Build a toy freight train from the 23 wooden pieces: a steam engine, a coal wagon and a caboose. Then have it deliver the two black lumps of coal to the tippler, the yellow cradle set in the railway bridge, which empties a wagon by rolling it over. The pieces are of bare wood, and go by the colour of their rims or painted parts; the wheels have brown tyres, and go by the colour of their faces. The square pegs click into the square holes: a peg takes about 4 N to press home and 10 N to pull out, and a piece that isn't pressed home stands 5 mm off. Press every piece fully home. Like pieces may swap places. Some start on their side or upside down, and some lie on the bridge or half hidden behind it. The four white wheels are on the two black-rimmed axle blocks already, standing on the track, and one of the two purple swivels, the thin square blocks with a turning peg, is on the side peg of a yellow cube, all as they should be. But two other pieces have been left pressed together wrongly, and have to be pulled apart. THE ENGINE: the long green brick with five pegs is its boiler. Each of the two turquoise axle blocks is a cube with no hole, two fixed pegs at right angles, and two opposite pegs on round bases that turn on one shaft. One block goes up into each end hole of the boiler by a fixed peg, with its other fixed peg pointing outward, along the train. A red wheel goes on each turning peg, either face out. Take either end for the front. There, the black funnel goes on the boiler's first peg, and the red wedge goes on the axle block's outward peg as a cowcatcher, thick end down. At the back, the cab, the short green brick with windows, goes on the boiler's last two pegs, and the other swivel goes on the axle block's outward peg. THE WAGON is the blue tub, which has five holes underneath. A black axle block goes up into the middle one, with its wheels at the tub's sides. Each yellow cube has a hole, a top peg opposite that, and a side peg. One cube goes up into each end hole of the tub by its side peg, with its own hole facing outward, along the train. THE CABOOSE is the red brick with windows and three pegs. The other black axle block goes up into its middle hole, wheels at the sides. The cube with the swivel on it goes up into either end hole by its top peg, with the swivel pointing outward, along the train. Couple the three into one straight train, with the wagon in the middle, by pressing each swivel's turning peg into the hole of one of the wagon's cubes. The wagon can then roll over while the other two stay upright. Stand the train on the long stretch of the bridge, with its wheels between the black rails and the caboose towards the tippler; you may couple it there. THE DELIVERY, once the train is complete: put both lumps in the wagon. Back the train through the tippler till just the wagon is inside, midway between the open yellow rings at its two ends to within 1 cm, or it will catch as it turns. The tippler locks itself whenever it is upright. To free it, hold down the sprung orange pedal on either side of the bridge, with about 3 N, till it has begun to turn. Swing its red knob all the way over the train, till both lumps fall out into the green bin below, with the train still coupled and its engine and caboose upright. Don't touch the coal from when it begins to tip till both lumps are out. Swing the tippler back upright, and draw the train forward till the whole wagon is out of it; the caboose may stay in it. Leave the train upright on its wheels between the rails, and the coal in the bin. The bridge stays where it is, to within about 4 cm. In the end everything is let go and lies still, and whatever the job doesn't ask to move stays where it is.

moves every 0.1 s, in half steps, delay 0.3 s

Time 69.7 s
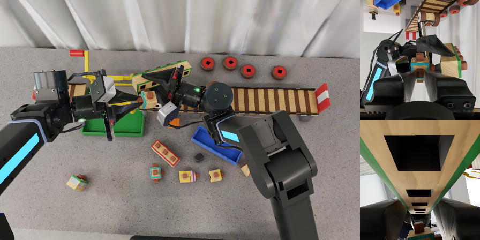C571 R474647329405488528481595477032 L475645312592529527472500596013

L499496506
L500498503
hold
hold
R500498500501502502490 L498502507502498496490
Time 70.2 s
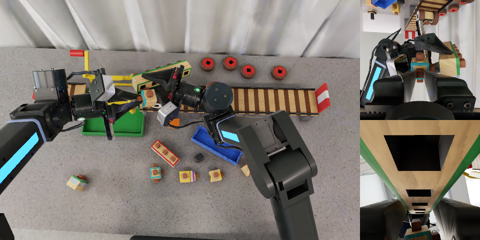C571 R474647329405488528481595477032 L475644313592528528472499596013

R501496502 L496506514502498493490
R501494502 L493508514502500493490
R501496502 L494506508
R501496502 L494502505
L494502505
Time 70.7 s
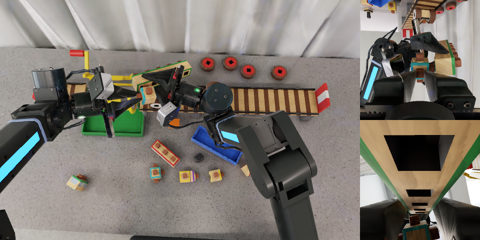C571 R474647329405488528481595477032 L475645315592526529470498596013

R501496502 L490506500500498500490
R503494503501500502490 L489508499
R507494505 L485512497497496503490
R508494506501502502490 L485514497
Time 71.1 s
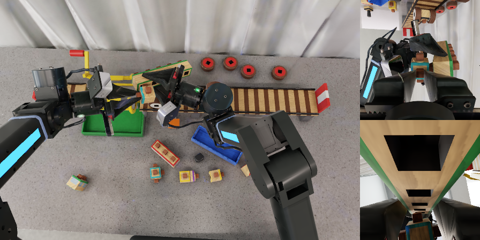C571 R474647329405487529480595477032 L474645315593524528471499596013

R508496506 L491514495
R508496509 L492514496
R508496509 L492514499497496503490
R509494511 L490512500497496503490
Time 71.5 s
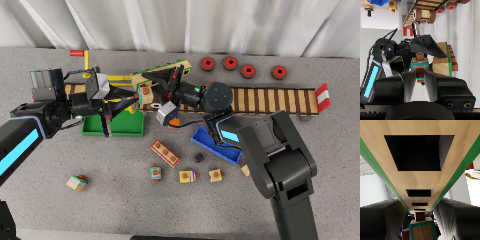C571 R474647329405487528480595478032 L473645315593524528471499596013

R509494511 L493510504491488502490
R508496509 L494510505487480500490
R505496506 L499506508483470498490
R504498505498504501490 L503502510479462497490
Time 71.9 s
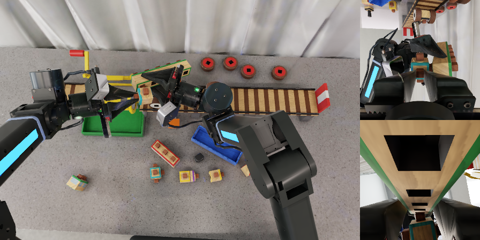C571 R474647329405487528481595478032 L473646315593523528471499596013

R500500500500500500490 L498500517483464498490
R496500493 L494500524487470500490
R493500485500492500490 L482506531493472498490
R491502479502488499490 L468510537497470497490
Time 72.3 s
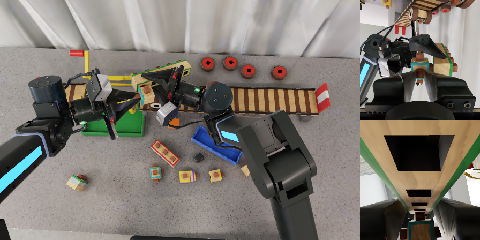C571 R474647329405487528480595477032 L474645315588524540457507590013

R489502478502488499490 L465510537500474500490
R489502471502484499490 L456514541502474509490
R486502465503482497490 L449516545504474515490
R486502462503480497490 L444518549506474516490
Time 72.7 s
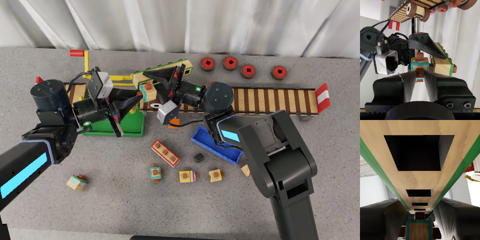C571 R475647330406487530480595478032 L475645316587522545452514586013

R485502460503478497490 L441518551507472518490
R484500456503476497490 L438516554506464526490
R483500452505474496490 L434516558507458536490
R483500452505474496490 L431516560506456542490
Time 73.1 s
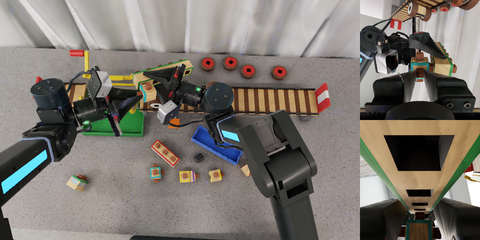C571 R475647330406487530480595477032 L475645316588521543454514588013

R486500455505476496490 L435516556507460536490
R489502455507476496490 L435516556506454529490
R489502455507476496490 L435514556504448523490
R486502455507476496490 L434516558506454516490
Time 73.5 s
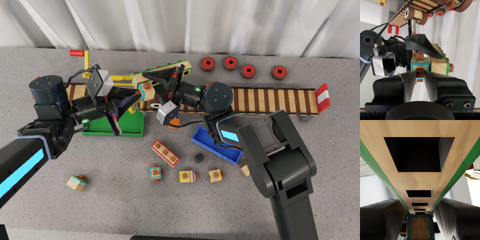C571 R474647329405487529480595476032 L474645317585527544452511587013

R486504455506476495490 L432520559507462512490
R487504456506476495490 L435518556507466512490
R486502455507476496490 L434516552506464516490
R484498453507476496490 L436512551506464516490
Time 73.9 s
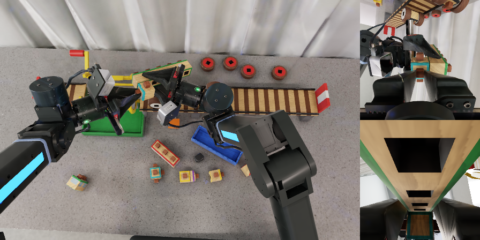C571 R474647329405486529479595476032 L474645317583529548448511585013

R484498453507476496490 L436512551507462518490
R484498453507476496490 L436512551507462518490
R484498453507476496490 L436512551507464518490
R486498455507476496490 L435512554505464519490
R486498455507476496490 L437512552505464519490
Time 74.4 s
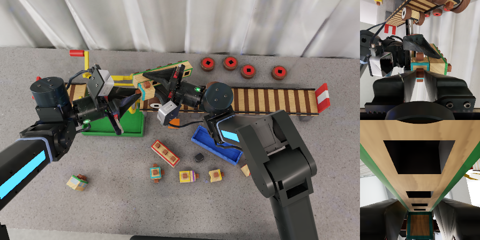C571 R474648330405488529480595476032 L474646317584527547449511585013

R486498455507476496490 L436512551504462517490
R486498455507476496490 L436512551506462516490
R486498455507476496490 L437512552507464518490
R489498468506482498490 L454508538505474509490
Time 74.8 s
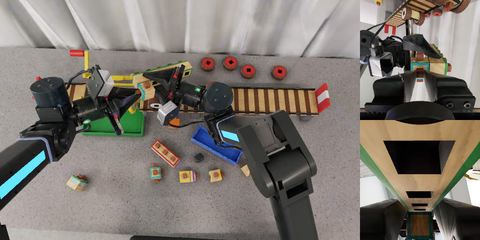C571 R474648330405488529480595476032 L474646317584527547449511585013

R492500478504488499490 L468506524504482502490
R493500480503488497490 L469506523503484500490
R494502487502492499490 L480504514500490497490
R494502492500496500490 L489504506499494496490
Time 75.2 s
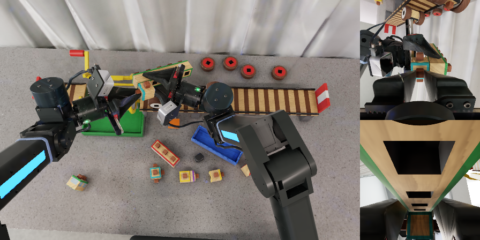C571 R474648330405488529480595476032 L474646318584526547449511585013

R496502495500498500490 L496502501498498494490
R497504500500500500490 L502502496496500493490
R497504500 L502502496496502493490
R498504501498502501490 L505500491497502503490
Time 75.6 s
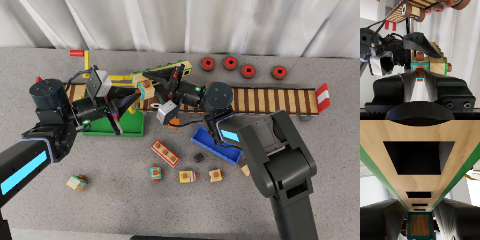C571 R474647330405487529480595476032 L474645318585522547450512586013

R498504501 L510500487496504511490
R499504506497504500490 L511498485496504517490
R502506509499506498490 L514500483497506518490
R502510509497506497490 L513504484495508504490
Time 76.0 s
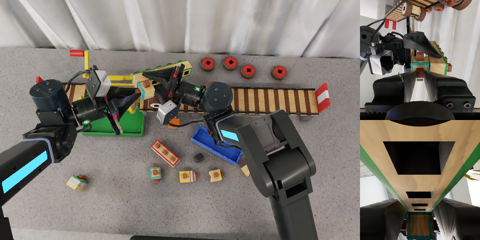C571 R474647330405487529479595476032 L474645318585522547450512585013

R500510510497506497490 L512504483498510488490
R502510512497506497490 L513502484498510486490
R500508510499506498490 L512498483498510488490
R500504510497506500490 L512496483496510493490
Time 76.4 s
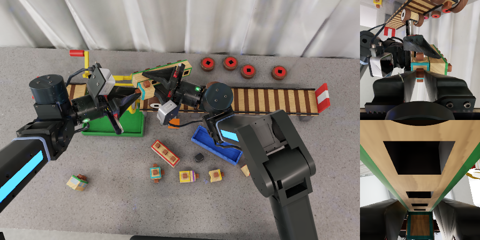C571 R474647330405486529479595476032 L474645317583529547448510585013

R501504507497506500490 L513496481498510494490
R501504507497506500490 L513496481498510494490
R502504509 L513496481498510494490
R502502509 L513496484498510494490
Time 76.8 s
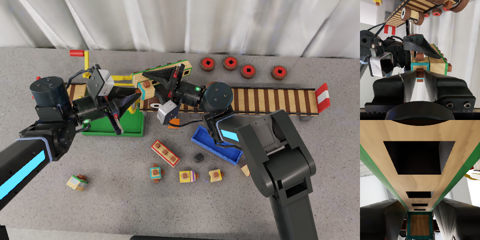C571 R474647330405487529480595476032 L474645318584527547449510585013

R504502507 L513496484498510494490
R504502507 L514496483498510494490
R504502507 L513494484498510494490
R501502502500502500490 L505498493500504497490
R500500497500498500490 L497502503501498502490
L498502501501498502515
L498502501501498502515
L498502501501498502512
R498500494 L495504507
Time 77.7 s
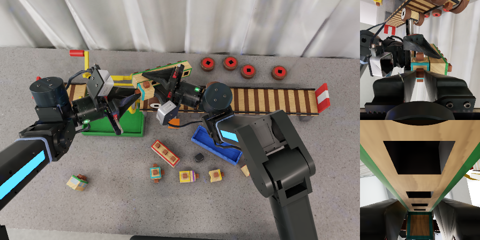C571 R474648330405487529480595476032 L473646318584527547449511585014

R498500494 L494504508
R498500494 L494504508
R498500494 L494504508
R498500494 L494504508
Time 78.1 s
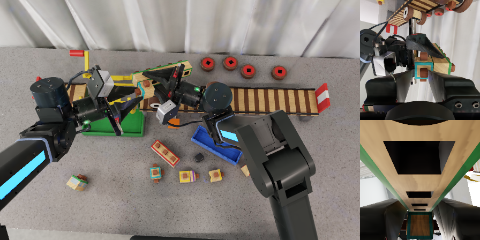C571 R474648330406487530479595476032 L474645317585526546450512586027

R498500494 L494504508
R496500493 L476500496
R495500491 L459494485498496504500
R495500491 L443498472495496507500
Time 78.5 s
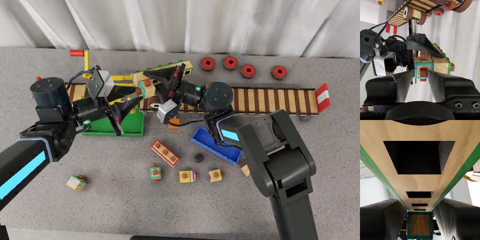C571 R474648331406487530479595476032 L474645317585526546450511586027

R495500494 L442506465494496508500
R496492493500504500490 L446524457487494513519
R498486488500510500490 L449538454483490520519
R499482493501512502490 L463534465486492517511
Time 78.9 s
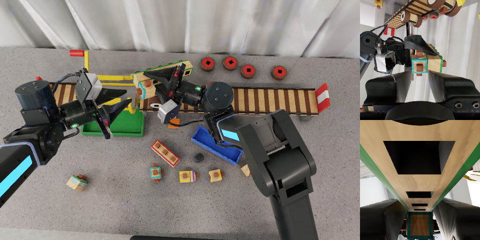C571 R474648330405487530480595476032 L466645314582530549446511584027

R502478499504510502490 L463538465485490520500
R503482500503510500490 L457544460484490521500
R503482500504510499490 L459542464484490521500
R502482499504508499490 L458544462482490523500
